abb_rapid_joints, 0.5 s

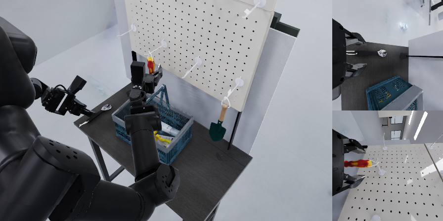R joints -32 -16 59 -87 -35 1 -23, 569 93 345, 86 51 0, 51 -86 0, 69. L joints 13 54 -24 -107 69 28 32, 369 323 73, 58 0 -82, 2 -100 1, 59. Camera 3 -508 1013, 49 45 -75, 67 -74 0
T_ROB_R: MoveAbsJ [-31.6,-16.0,58.8,-87.1,-34.7,1.4,-23.1], vmax, fine, tool0;
T_ROB_R: g_MoveTo 69.2;
T_ROB_L: MoveAbsJ [13.1,54.4,-24.4,-107.2,69.0,27.6,32.1], vmax, fine, tool0;
T_ROB_L: g_MoveTo 59.1;

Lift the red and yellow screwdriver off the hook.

T_ROB_R: MoveAbsJ [-34.8,-14.9,61.3,-83.1,-36.9,-0.9,-23.3], vmax, fine, tool0;
T_ROB_R: g_MoveTo 70.2;
T_ROB_L: MoveAbsJ [16.3,59.5,-20.1,-114.6,75.1,29.3,36.5], vmax, fine, tool0;
T_ROB_L: g_MoveTo 59.7;
